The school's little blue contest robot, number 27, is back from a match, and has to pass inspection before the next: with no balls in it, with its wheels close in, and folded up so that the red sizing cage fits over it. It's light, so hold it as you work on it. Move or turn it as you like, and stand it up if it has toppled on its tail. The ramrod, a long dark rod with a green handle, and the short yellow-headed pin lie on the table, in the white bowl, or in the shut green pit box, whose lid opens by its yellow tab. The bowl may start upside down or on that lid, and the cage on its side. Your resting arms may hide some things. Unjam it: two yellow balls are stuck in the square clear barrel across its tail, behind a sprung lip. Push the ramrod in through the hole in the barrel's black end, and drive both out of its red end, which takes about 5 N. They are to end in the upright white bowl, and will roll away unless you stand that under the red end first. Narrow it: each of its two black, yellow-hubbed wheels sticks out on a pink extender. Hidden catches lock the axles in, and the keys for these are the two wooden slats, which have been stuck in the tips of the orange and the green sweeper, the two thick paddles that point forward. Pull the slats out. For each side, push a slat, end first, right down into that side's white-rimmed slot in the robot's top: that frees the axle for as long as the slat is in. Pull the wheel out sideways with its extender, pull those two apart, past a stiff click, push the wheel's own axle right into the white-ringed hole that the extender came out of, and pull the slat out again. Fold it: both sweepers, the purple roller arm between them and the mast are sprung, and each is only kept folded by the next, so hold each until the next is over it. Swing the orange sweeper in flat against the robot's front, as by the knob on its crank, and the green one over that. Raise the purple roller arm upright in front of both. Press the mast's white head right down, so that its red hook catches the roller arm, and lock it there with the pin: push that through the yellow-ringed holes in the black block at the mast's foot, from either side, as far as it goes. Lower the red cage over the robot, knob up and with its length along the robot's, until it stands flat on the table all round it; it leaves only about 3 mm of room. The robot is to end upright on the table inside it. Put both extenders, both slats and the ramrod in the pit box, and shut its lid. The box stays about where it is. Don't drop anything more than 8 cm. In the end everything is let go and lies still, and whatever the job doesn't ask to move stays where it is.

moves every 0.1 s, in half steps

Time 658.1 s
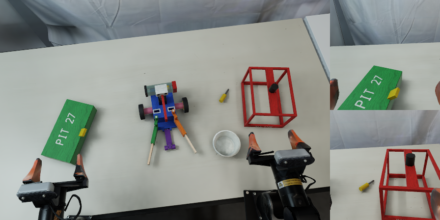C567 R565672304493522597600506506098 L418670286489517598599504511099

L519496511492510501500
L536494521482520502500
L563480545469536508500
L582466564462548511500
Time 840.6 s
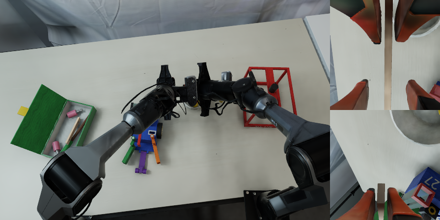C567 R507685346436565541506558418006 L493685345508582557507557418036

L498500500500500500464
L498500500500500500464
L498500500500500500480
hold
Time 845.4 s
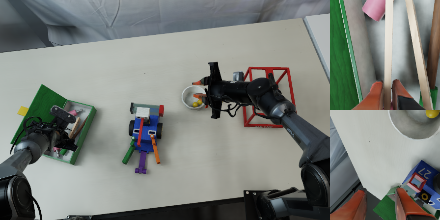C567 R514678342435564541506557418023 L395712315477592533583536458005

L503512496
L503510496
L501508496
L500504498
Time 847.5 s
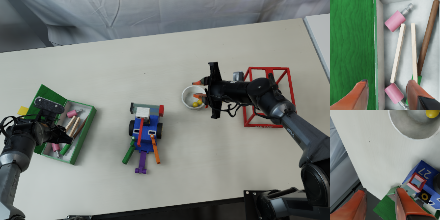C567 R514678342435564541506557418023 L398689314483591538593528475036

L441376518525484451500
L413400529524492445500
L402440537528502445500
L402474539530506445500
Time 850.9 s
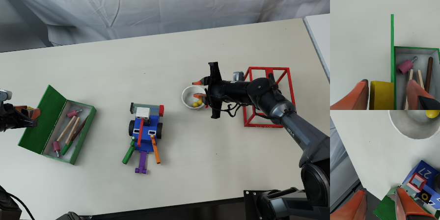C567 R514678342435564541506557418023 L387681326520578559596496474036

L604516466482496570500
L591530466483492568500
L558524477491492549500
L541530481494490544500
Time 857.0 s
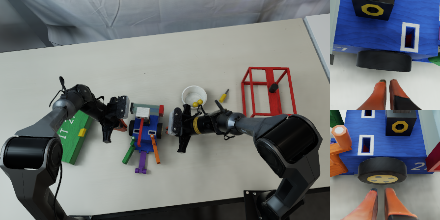C567 R491710318430571511513498599000 L453712320545588487498487401000

R497502494 L501492510
R497502496 L501494506
R499500496 L499496504
hold
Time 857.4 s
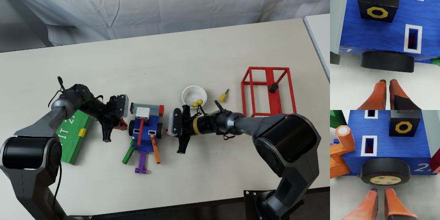C567 R491711317429570509512499599000 L454711321547588488498488401000

hold
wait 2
R491508505502500500500 L511504506
R483514508 L519510509502500502500
R483512508 L519510509
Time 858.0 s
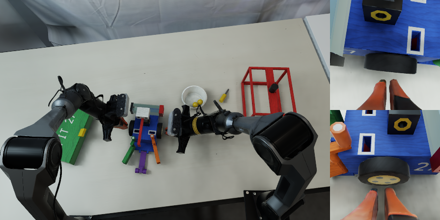C567 R490712318429570510513499599000 L454711322547588489498489401000

R481506508 L520514505
R479504507 L520514501
R481498506504502503500 L519512496
R483494504503500504500 L519510494498500500500
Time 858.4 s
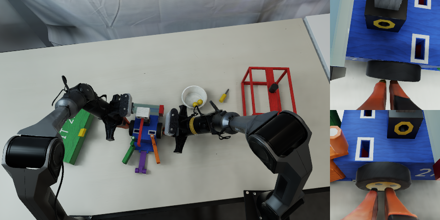C567 R488713318429570510513499599000 L456711323546588490498490401000

R482488502503498504500 L523508491
R478484499501498506500 L528506488494502497500
R476484499501498506500 L528506488495502495500
R476482499501498508500 L528506486495502495500
R474480499503496508500 L530504484495502495500
R474480499503496508500 L530506484495502495500
R474480499501498508500 L530506484495502495500
R474480499501498508500 L530506484495502495500
R474482499501498508500 L530506486495502495500
R474482499501498508500 L530506486495502495500
R474482499503496508500 L530506484495502495500
R474482499501498508500 L530506484495502495500
R474480499501498508500 L530506484495502495500
R490486499501498504500 L518504488494502497500
R506490499500500502500 L505504493496500499500
R512488500 L497500496
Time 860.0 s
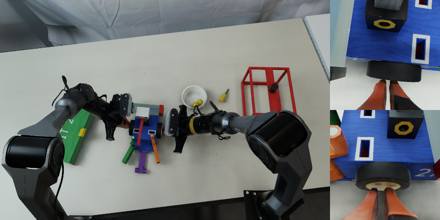C567 R488713318429570510512498599000 L456712323546588491498490400000

R517486496500500500500 L486498496498500500500
R525470497 L482486498
R529456496 L478476499
R523464497 L478468499
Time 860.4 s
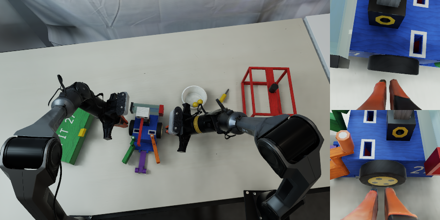C567 R492708318429569510512498599000 L454709323547588491499490401000

R514478498 L480466497
R508492497500502498540 L484480496
R506494497500502500540 L491492495
R509508479505508493540 L495500495
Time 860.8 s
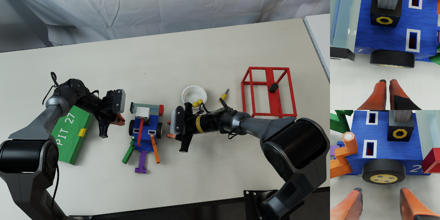C567 R493707317429570511513498599039 L452705324548587491498490400000

R511522461510512487524 L495500495
R519526460519516480510 L495500495
R526524469524516475500 L497502496
R526512487521516477500
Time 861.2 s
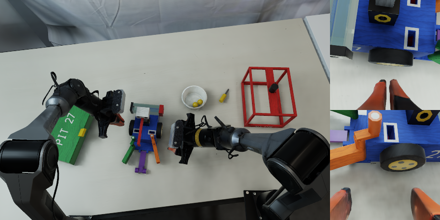C567 R495710311437575522518487598055 L452706323547588490498490401000

R525504497517512480500
R520498505514510486500
R518496504512508487500
R513480522515510480500
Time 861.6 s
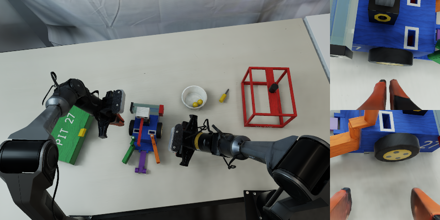C567 R498710312445578531522477595055 L452706323546588490498490401000

R509464538518512474500
R500454559511514475500
R501462551502510484500
R496472532491502493500
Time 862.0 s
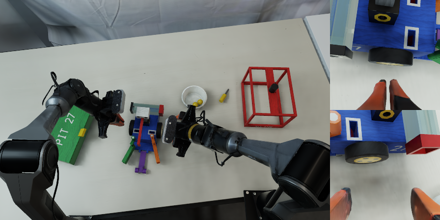C567 R498704320457581540524468592056 L452706323546588490498490401000

R490478513488494502500
R470450540475488505500
R462436557464480515500
R463434562456472526500
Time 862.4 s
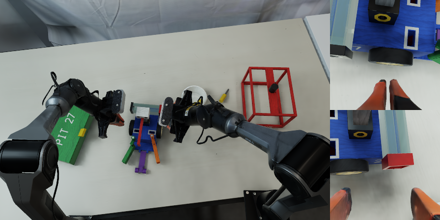C567 R495697328452584527521480596056 L452706323546588490498490401000

R483458538462474525500
R493476519469478522500
R496486501480486513500
R495492495489492507500
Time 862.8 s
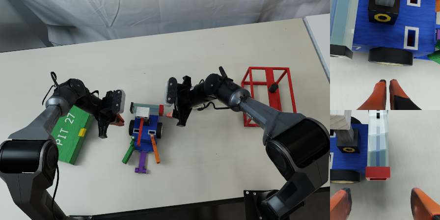C567 R494694334442581511513496599056 L452706323546588490498490401000

R495494491494494503500
R495496491496496503500
R497496494
R497496496
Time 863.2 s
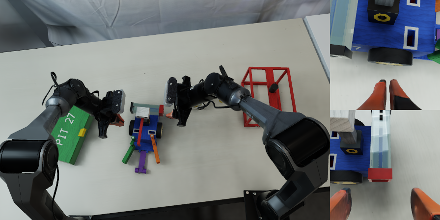C567 R493693333441581509512497599056 L452706323546588490498489401000

R499496496
R498498498
hold
hold
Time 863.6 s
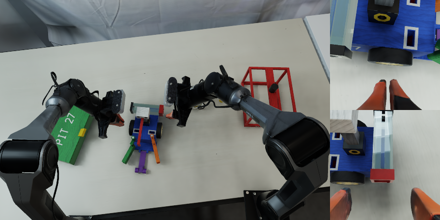C567 R493693333441580508512498599056 L452706323546588490498489401000

hold
R494506501
R488514500
R475528503
R465538503500500500500
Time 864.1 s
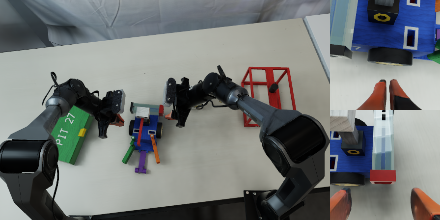C567 R492696333441580507511500599056 L452706323546588490498489401000

R463538503
R467536504
R473526504
R479518505
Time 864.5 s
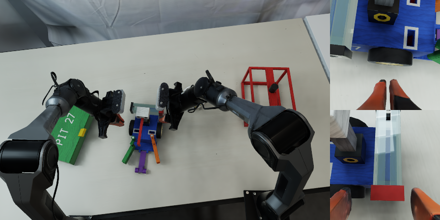C567 R487702333441581505511501599056 L452706323546588490498489401000

R487510506
R491504505
R496500503
R496498501
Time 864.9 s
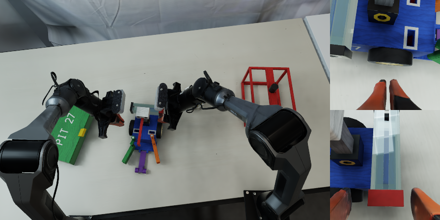C567 R486703333441580506511501599056 L452706323546588490498489401000

R496500501
R496500501
hold
hold
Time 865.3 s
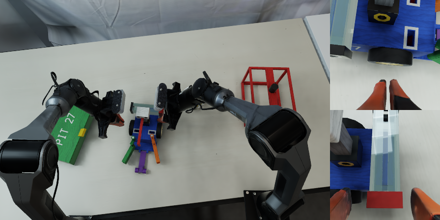C567 R486703333441580507511500599056 L452706323546588490498489401000

R500500500500500500460
R500500500498500500460
R500500500498500500460
R500500500498500500470
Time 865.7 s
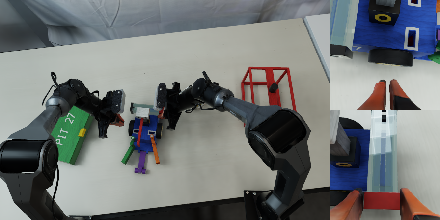C567 R485703334441580507511499599032 L452706323546588490498489401000

R500500500500500500470
R500500500500498500470
hold
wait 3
R511500508500490500490
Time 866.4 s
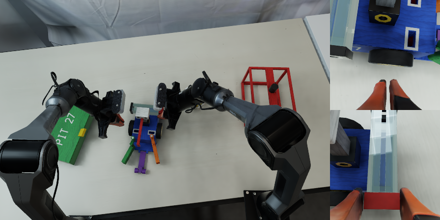C567 R485703334441580507511500599032 L452706323546588490498489401000

R522500515500480500490
R543500528500460498490
R561498541503446496490
R567498543503444496490
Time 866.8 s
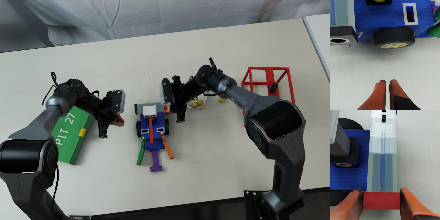C567 R490703338441580493488500599031 L452706323546588490498489401000

R567500539502448498490
R553500525502458498490
R540500516500466498490
R525498507500478498490
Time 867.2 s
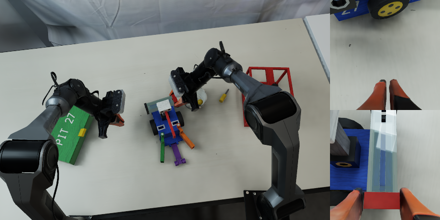C567 R497703344444580480467500594031 L452706323546588490498489401000

R516500502500488498490
R510500497
R508500497
R508498497
R508498497
R508498497
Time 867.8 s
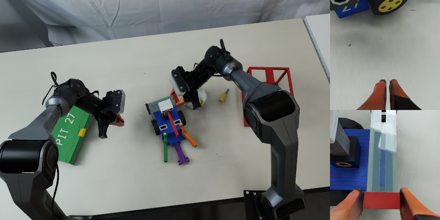C567 R498703344444580479464500593031 L452706323546588490498489401000

R506500497
R504500497
hold
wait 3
R500498498500500500524 L523484495507492505536
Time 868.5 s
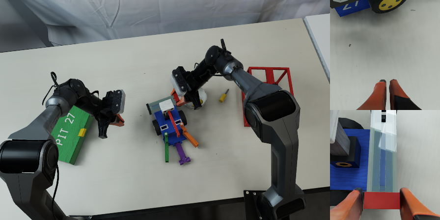C567 R499703344445580479464500593033 L452705323546588490498490401006

R500500498500500500524 L544470488513484510536
R498498498500500502519 L577454468524468513525
R496500501 L600444449532456514506
R507484507506506503500 L594460428539448511500
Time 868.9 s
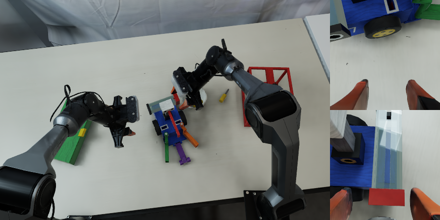C567 R500703343446581478462500593054 L465698315539592510515504401036

R518466513512510502500 L578476416542444506500
R524456515516514502500 L550504426543452496500
R526454518516514500500 L530518445542460489500
R518474513512510500500 L518514474532476488500
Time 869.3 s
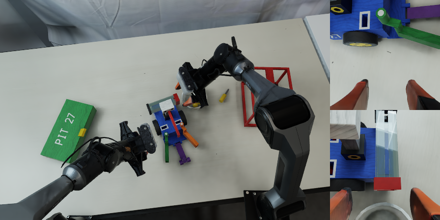C567 R504696344444582486467493594054 L472699301531587538538525411036

R514486504506510499500 L521506491525486481500
R511492495504510499500 L529502498523496479500
R514494459498518498500 L550500505521502464500
R509496465498516498500 L543496508510506469500
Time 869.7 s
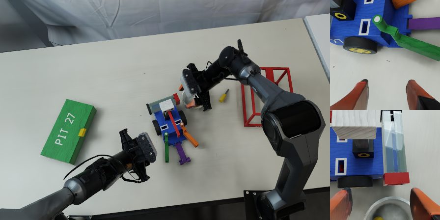C567 R507694340445582489471493596054 L476700300539578549545531416036

R509498445496520497500 L555494511505512460500
R506496426494524499482 L554492515492518455500
R507496406490528499482 L554488517485520449500
R502496422492524499491 L540480518478518455500
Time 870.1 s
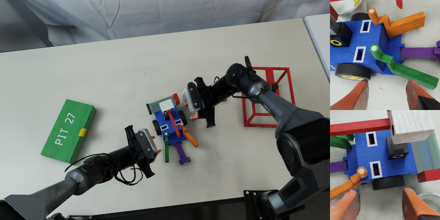C567 R510693326445583492482498598037 L483700303559568544544519412036

R500496441494522499500 L527472524479516461500
R496498473498514500500 L513470526480512467500
R495498493500510500500 L503474525481510473500
R493500505502506502500 L502482516488508482500
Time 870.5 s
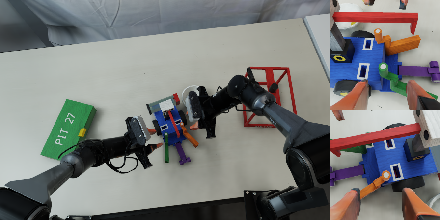C567 R510692320446584493487500599037 L484695307572560534541502409036

R493500507 L503490508493504491500
R493500505 L504496503497502496500
R495500507 L505498505
R495500505 L505498505
